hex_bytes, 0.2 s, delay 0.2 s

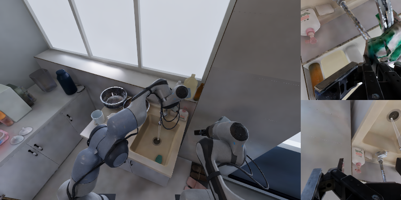R 338 744 415, 0 88 47, -100 0 0, 88. L 185 732 744, 4 73 68, -75 -43 51, 9. Camera 1133, 0 73 68, 100 0 0

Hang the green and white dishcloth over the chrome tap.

80080080080080080000084A7C487281186D839FFE
